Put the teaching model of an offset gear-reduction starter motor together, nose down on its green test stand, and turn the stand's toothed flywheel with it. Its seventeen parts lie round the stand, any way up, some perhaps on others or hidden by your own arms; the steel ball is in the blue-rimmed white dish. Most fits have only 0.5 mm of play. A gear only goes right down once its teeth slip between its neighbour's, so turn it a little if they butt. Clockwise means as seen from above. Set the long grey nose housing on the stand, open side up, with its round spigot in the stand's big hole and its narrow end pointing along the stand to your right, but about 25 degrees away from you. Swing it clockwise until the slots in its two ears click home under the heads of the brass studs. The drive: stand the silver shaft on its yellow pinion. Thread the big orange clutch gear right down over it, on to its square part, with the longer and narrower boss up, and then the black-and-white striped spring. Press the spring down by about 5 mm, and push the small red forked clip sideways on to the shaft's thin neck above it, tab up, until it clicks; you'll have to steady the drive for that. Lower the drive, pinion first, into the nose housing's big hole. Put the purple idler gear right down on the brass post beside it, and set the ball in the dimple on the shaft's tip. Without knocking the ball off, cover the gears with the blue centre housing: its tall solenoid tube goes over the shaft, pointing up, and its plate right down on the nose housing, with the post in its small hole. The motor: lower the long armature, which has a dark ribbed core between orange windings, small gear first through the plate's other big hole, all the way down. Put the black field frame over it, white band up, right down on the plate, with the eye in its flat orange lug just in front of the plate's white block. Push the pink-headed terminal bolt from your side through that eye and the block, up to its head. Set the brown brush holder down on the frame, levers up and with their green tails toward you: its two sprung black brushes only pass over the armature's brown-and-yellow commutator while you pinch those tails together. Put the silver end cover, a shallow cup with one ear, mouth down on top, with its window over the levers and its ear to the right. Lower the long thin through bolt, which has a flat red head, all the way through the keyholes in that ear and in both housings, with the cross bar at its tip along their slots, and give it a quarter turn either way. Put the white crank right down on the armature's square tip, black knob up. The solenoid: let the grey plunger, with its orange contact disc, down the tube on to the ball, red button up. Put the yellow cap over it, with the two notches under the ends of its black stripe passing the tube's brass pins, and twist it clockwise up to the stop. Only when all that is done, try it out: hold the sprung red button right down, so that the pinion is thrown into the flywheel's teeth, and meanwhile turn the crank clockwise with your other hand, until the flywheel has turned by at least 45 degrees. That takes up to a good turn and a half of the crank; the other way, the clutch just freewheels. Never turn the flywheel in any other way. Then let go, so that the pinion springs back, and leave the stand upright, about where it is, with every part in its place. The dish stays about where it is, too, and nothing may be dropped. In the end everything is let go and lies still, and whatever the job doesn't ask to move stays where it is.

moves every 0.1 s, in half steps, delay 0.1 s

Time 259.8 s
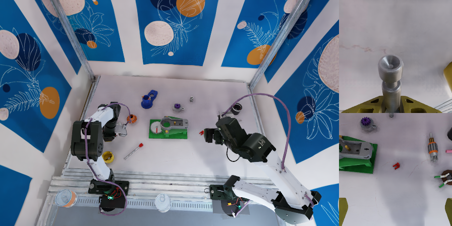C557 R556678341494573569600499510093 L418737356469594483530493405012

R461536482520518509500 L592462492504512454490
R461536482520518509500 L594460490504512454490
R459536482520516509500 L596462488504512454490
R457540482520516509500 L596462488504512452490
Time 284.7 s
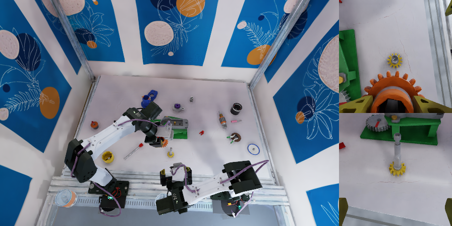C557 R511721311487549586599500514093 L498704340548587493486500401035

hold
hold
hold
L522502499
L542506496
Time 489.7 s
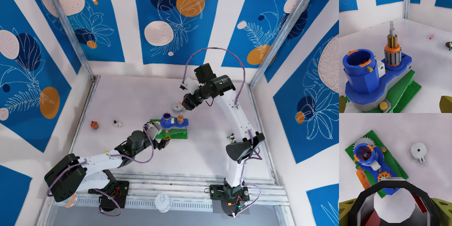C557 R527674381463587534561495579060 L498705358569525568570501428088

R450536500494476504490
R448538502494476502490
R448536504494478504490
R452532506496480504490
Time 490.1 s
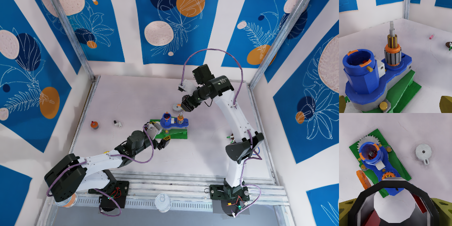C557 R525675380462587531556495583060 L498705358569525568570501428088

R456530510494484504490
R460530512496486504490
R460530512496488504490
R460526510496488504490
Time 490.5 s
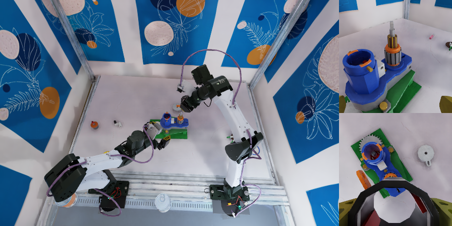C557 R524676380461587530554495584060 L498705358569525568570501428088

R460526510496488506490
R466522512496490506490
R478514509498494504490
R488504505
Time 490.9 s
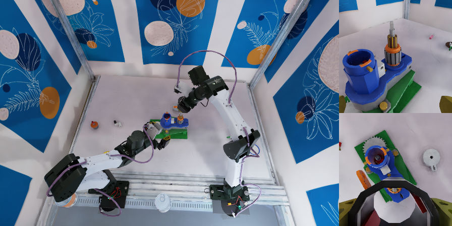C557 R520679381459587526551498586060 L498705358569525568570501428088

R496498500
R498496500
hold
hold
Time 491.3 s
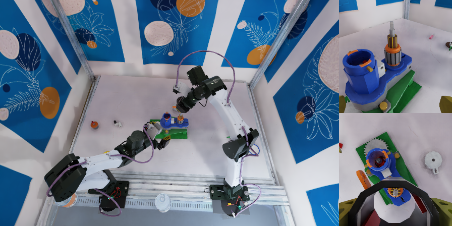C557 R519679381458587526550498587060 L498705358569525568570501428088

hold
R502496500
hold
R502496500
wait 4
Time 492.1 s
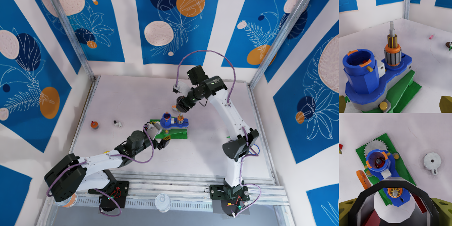C557 R519679381458587527550498587060 L498705358569525568570501428088

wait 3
R506522500
R508544502
R508560502
R506546504
R504520508514500507490
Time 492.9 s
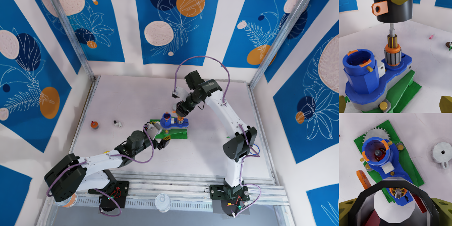C557 R519691380462590519550503587060 L498705358569525568570501428088

R502508510518500509490
R503510512518500509490
R503518512516500507490
R502520510514500507490
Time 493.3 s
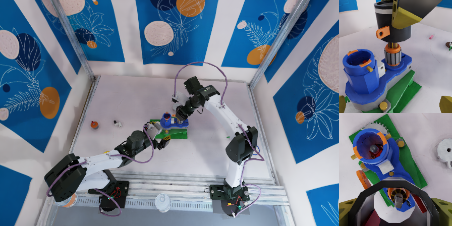C557 R519700380461590520550502587060 L498705358569525568570501428088

R502514510514500507490
R504506510514500507490
R504490510514500507490
R504486508514500507490
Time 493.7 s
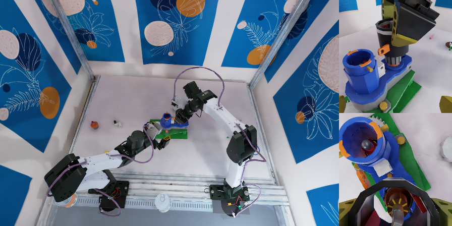C557 R519706380461590520550502587060 L498705358569525568570501428088

R504486504514500507490
R506492502512500505490
R508492502510502506490
R508492504510502506490
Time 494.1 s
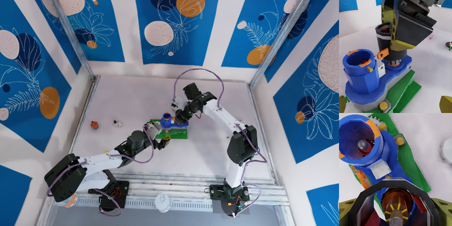C557 R519708380461589522550501587060 L498705358569525568570501428088

R508492504510502506490
R508488502510502506490
R508480502510500506490
R508476502510500506490
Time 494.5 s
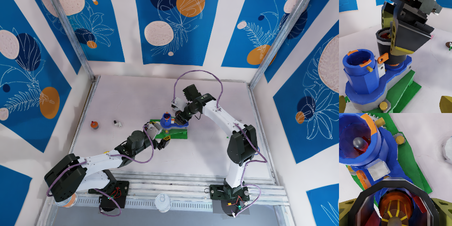C557 R519710381460589522550501587060 L498705358569525568570501428088

R508474502510500506490
R506474500510500504490
R508474500510500504490
R506478500508500504490
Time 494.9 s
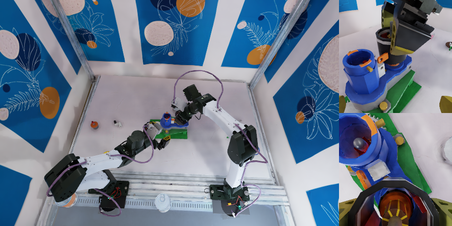C557 R519709381460589523549500587060 L498705358569525568570501428088

R506488502
hold
R502508502
R502506502
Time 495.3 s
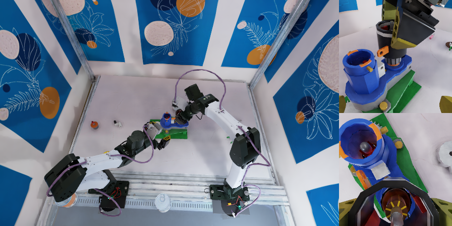C557 R519707380458587526549498587060 L498705358569525568570501428088

R502504502
R502504502
R502504502
R502504502
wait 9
R500518500500496500490
R500532502500492500490
R498532500500492500490
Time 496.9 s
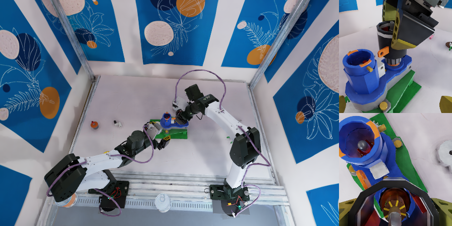C557 R520709380459587525549498587060 L498705358569525568570501428088

R496528502500492502490
R492526502500492502490
R492530500498494502490
R492528500
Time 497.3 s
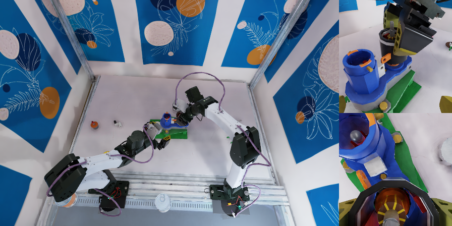C557 R520712381459587526547496588060 L498705358569525568570501428088

R492528498498498502490
R492526496496502502490
R492528496496504500490
R492524496496506500490
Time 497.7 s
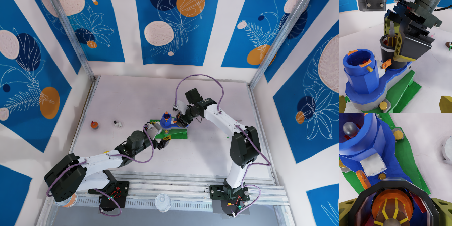C557 R520715380459588525547497588060 L498705358569525568570501428088

R490518496498506500490
R494518496496506500490
R498518496496504498490
R498518496496504498490
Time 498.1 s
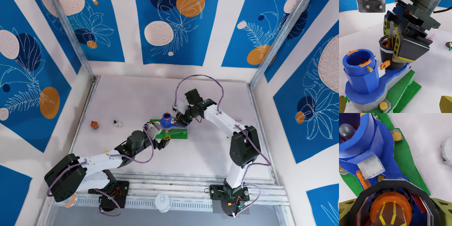C557 R520715381458587526548497588060 L498705358569525568570501428088

R498518494496504498490
R498518494496504498490
R498518496496504498490
R498518494496504498490
R498518496496504498490
R498504496
R496490496498504500490
R496492496
R496496496
R496496496
R496496496
R496496496
R496496496
R496496496
R496496496
R496496498
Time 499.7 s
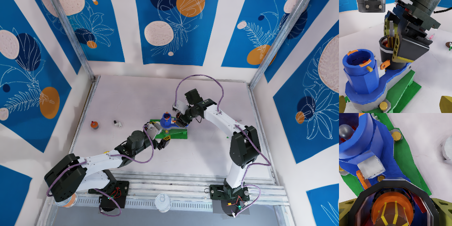C557 R520715381459587526550498587060 L498705358569525568570501428088

R496496498
R498496498
R498496498
R498496500
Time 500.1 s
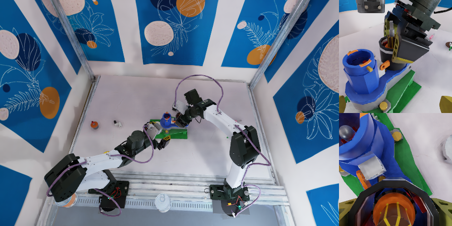C557 R520716381459587526550497587060 L498705358569525568570501428088

R498496500
hold
hold
hold
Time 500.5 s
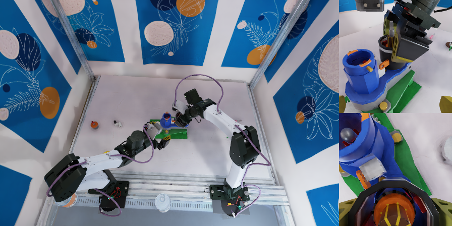C557 R520715381459587526550497587060 L498705358569525568570501428088

hold
R502506500
R504512502
R504516502
R506522500498500500490
R506522500
R506522500
R506522500
R506522500
R504516502
R502512500
R502508500
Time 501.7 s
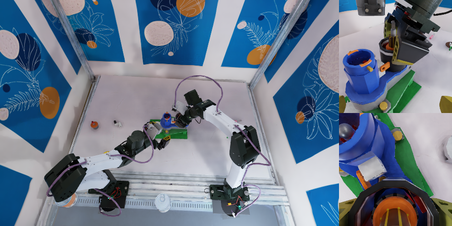C557 R520717381459587526550498587060 L498705358569525568570501428088

R502508500
R502506498
R502506500
R500506498
R502506498
R502506500
R500506500
R500506498
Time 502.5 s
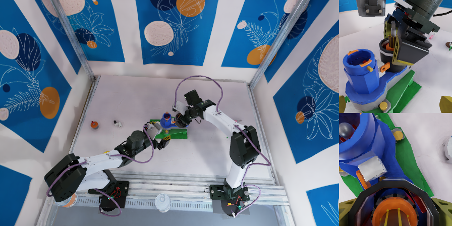C557 R520717381458587526549498587060 L498705358569525568570501428088

R502506500
R502506500
R502506500
R500506500
R500506500
R500506500
R500504500
R502502500
R502502500500500500532
R500502500500500500532
R500498500502500500521
R498480506
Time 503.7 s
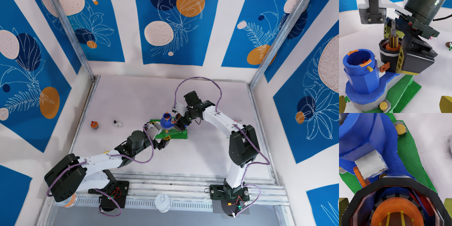C557 R520720380460589523549500587090 L498705358569525568570501428088

R496474508506500504500
R496474508508500504500
R496474508506500504500
R496474508506500504500
R496474506506500504500
R498476506506500504500
R498478506506500502500
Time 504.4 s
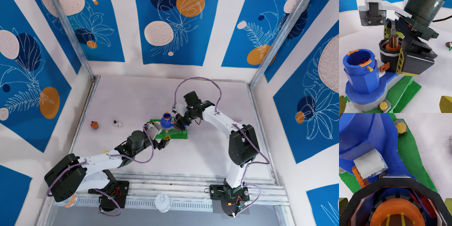C557 R520720380460588523549499587090 L498705358569525568570501428088

R498480504
R498486502
R500494500
hold
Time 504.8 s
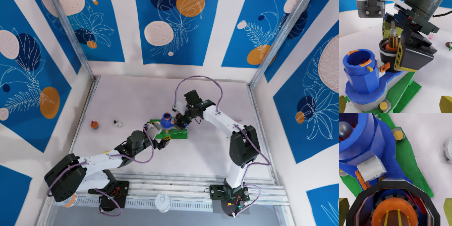C557 R520717381458587526549498587090 L498705358569525568570501428088

R502504498
R502504498
R502504498
R502504498
R502504498
R502504498
R502504498
R502504498
R500504498
R500504498
R500504498
R500504498
hold
R502504498
R502504498
hold
R509492488496500498500
R519480477492498498500
R535458468494506498500
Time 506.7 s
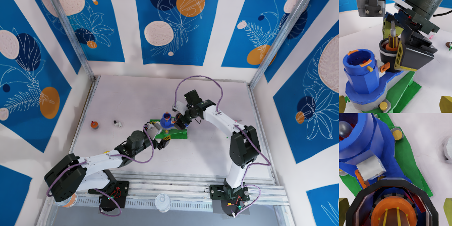C557 R520717380459588526549498587090 L498705358569525568570501428088

R547436468496512498500
R558428465500528502486
R566436461500542502486
R572460459498554500492
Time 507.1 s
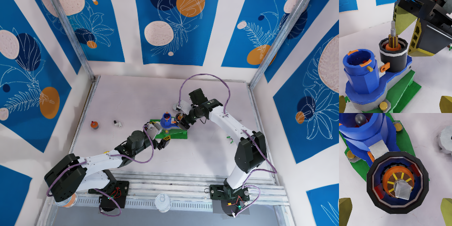C557 R526707376460587529553496584081 L498705358569525568570501428088

R578488454492558498500
R577506468490562498500
R573512483490562500500
R572514497492564500500
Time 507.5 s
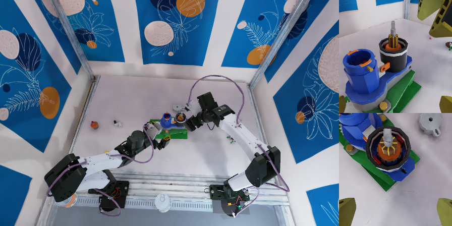C557 R536701370468586540574496567077 L498705358569525568570501428088

R570514503494564500500
R570514507494564500495
R568512509494564500495
R570512509496564500500
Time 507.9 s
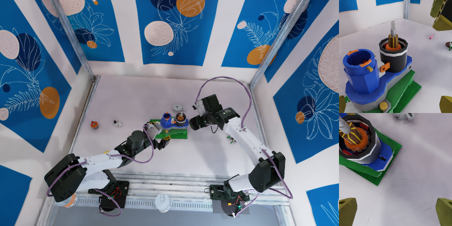C557 R544701371478586545588497548074 L498705358569525568570501428088

R570514507496564500500
R572514505496564500500
R572512505496564500500
R572512505496564500495
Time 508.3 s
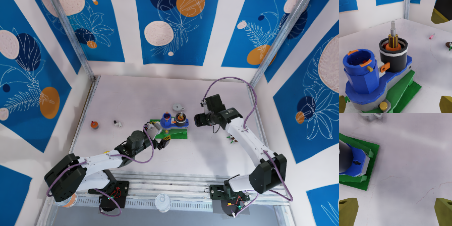C557 R552701373490586550597498522073 L498705358569525568570501428088

R570512505496564500495
R570512505498564500492
R570512507498564500495
R570512509498564498500
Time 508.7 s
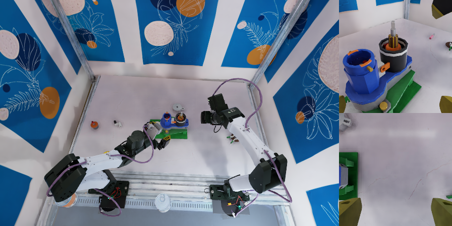C557 R561701374503586550600499495065 L498705358569525568570501428088

R569514511498564498500
R567518517498564498500
R567518519498564498500
R567520521498564498500
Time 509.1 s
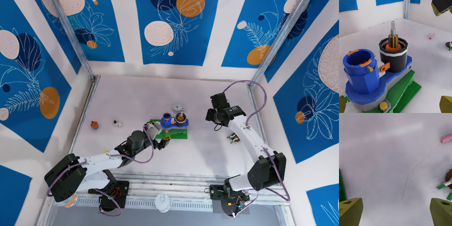C557 R569703376516587547595500469063 L498705358569525568570501428088

R567522519498564498500
R565528519500564498500
R565532519500564498500
R565536521500564496500
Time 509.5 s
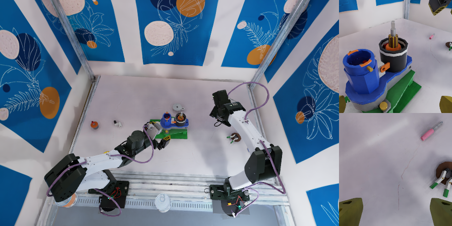C557 R577705380527587541583501444063 L498705358569525568570501428088

R565538525500562496500
R565546527500562496494
R565552527500562496494
R563560529500564496493
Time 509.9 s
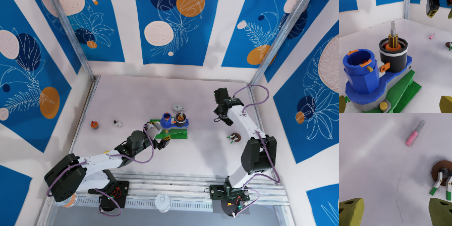C557 R586712385537587532562502422058 L498705358569525568570501428088

R561564531500562496500
R561568531498560496495
R557568525498554494500
R551562520496548494500
